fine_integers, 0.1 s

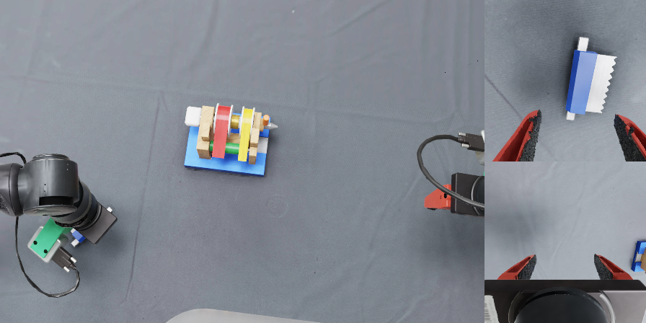R 333 -247 186, 1 18 -98, 2 98 18, 80. L 290 295 58, -4 7 -100, 55 84 4, 55. Camera 206 41 921, 22 2 -97, 9 -100 0
33289,-24742,18635,362,31226,2822,7969,29041,29475,5828,-8786,-29584,-869,5491

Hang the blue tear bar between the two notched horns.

33295,-24742,18630,369,31237,2830,8014,29210,30251,5816,-8900,-29386,-947,5462
